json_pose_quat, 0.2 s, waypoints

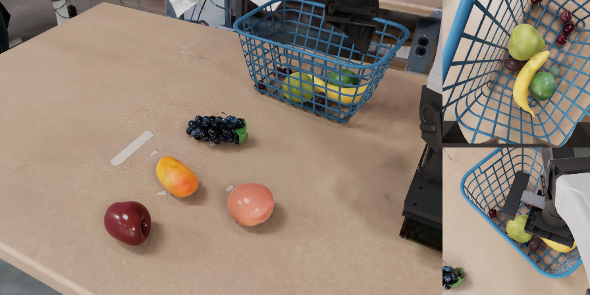R 211 -263 175, 10 -7 -99, 32 -94 10, 45. Camera 20 642 605, 40 -67 -63, -86 -50 -1
{"arm": {"position": [0.211, -0.263, 0.175], "rotation": [0.041, 0.984, 0.167, 0.044], "gripper": 0.045}}

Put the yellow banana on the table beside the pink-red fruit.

{"arm": {"position": [0.209, -0.274, 0.147], "rotation": [0.065, 0.986, 0.147, 0.030]}}
